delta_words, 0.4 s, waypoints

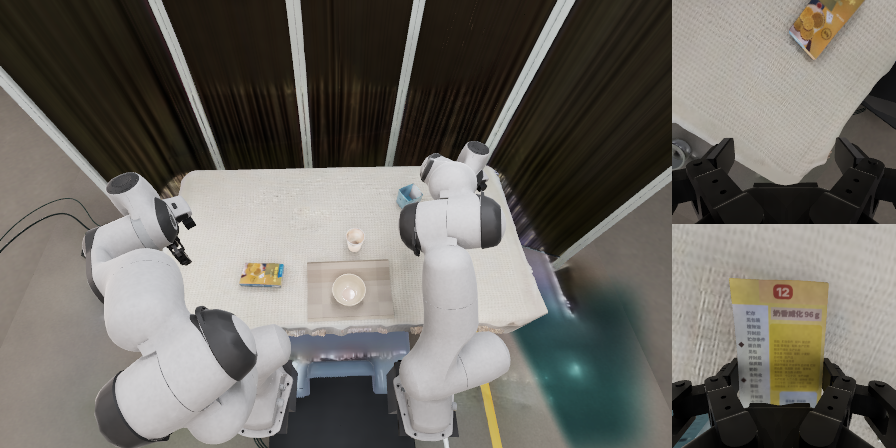R 431 1131 753, -1 100 0, 33 0 -94, 65. L -461 924 463, 0 100 0, 60 0 -80, 85. Camera 1206, 0 86 51, 100 0 0

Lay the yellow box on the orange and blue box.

R left 132 up 38 near 48 cw 4 close 40 L left 3 up 2 tipaway 0 open 1
